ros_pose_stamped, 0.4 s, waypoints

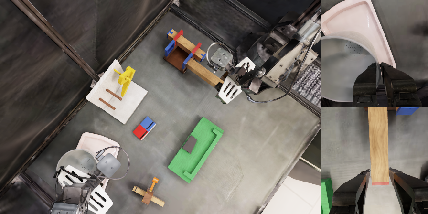R 72 -256 82, 35 1 -94, 2 -100 0, 28. L 184 247 116, 10 -3 -99, -100 1 -10, 5. Camera 97 35 766, 12 -14 -98, -77 -64 0
right_pose: {position: {x: 0.0721, y: -0.2556, z: 0.0822}, orientation: {x: -0.984, y: -0.010, z: -0.177, w: 0.002}}
right_gripper: {position: 0.0279}
left_pose: {position: {x: 0.1839, y: 0.2468, z: 0.1159}, orientation: {x: -0.701, y: 0.712, z: -0.046, w: 0.024}}
left_gripper: {position: 0.0051}

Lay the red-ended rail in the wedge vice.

right_pose: {position: {x: 0.0574, y: -0.2575, z: 0.0813}, orientation: {x: -0.984, y: -0.010, z: -0.177, w: -0.001}}
right_gripper: {position: 0.0000}
left_pose: {position: {x: 0.1833, y: 0.2485, z: 0.1038}, orientation: {x: -0.700, y: 0.713, z: -0.032, w: 0.026}}
left_gripper: {position: 0.0000}
